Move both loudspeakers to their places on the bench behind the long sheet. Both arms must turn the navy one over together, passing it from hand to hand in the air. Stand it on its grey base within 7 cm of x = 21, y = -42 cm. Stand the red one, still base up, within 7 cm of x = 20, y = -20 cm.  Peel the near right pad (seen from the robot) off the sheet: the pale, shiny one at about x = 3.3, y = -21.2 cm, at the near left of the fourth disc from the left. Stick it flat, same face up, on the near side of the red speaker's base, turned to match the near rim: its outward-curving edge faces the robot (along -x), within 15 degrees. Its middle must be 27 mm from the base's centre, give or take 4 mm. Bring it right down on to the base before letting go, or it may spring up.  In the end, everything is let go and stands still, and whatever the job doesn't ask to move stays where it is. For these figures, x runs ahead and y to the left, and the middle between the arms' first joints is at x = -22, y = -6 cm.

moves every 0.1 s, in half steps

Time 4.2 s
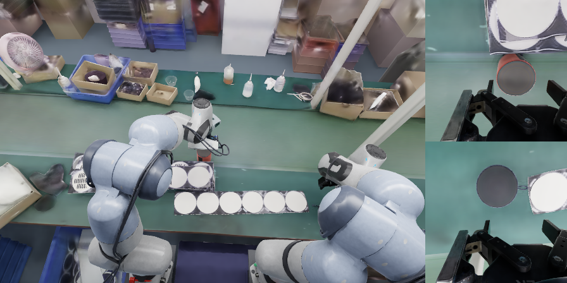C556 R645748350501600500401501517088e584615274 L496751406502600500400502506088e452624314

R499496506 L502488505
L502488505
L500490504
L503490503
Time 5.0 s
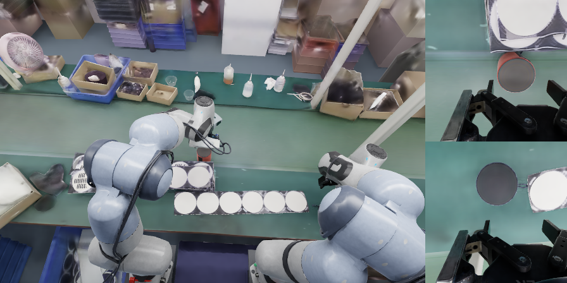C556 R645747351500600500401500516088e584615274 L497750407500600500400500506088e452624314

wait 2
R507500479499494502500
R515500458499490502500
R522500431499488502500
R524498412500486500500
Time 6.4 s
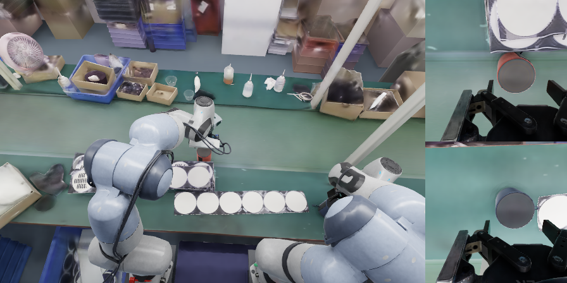C556 R651748337500600500400500506088e584615267 L497750407500600499400500506088e452624315

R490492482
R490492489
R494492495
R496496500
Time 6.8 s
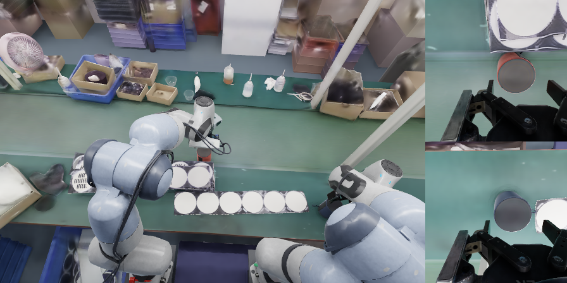C556 R650747335500600500400500505088e583615264 L497750407500600499400500506088e452624315

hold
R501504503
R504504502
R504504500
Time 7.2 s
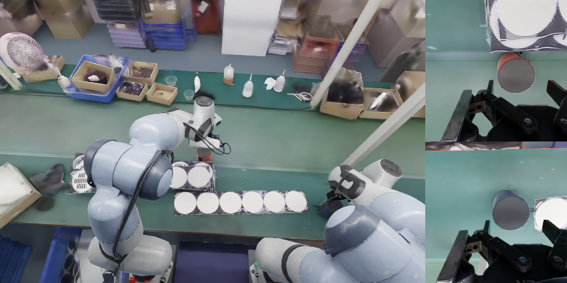C556 R649747335500600501400500506088e583615263 L497750407500600499400500506088e452624315

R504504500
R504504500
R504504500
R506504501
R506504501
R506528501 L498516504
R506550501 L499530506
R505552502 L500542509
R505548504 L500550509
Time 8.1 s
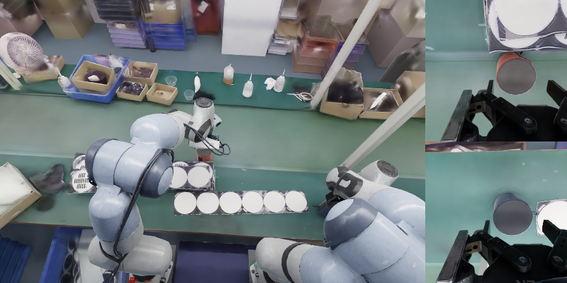C556 R650751334501600498400501506088e584615267 L496753407500600499400500506088e452625316

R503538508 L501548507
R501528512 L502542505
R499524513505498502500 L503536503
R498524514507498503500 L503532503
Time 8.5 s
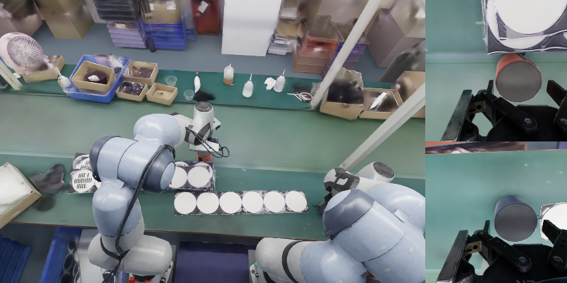C556 R650755334501600497400501507088e585615271 L496759407500600499400500506088e453627320

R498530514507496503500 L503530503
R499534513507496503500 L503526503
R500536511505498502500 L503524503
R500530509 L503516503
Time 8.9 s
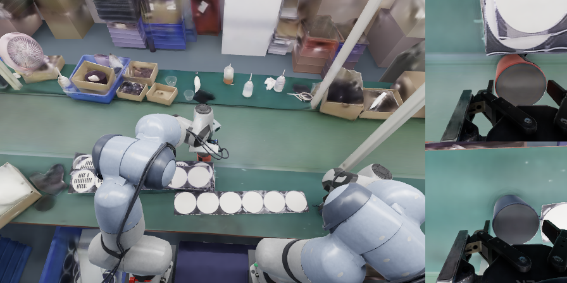C556 R650758334500600498400500507088e586615275 L496763407500600499400500506088e453629322

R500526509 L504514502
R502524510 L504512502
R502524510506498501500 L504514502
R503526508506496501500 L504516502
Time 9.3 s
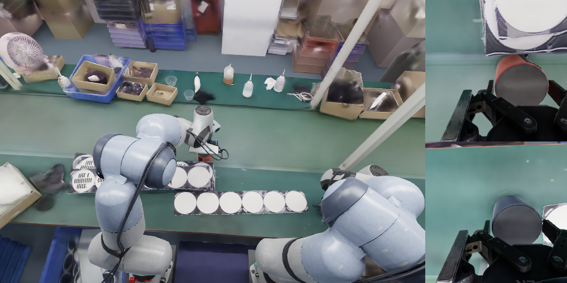C556 R650761334500600498400500507088e586616278 L496765407500600499400500506088e453629323

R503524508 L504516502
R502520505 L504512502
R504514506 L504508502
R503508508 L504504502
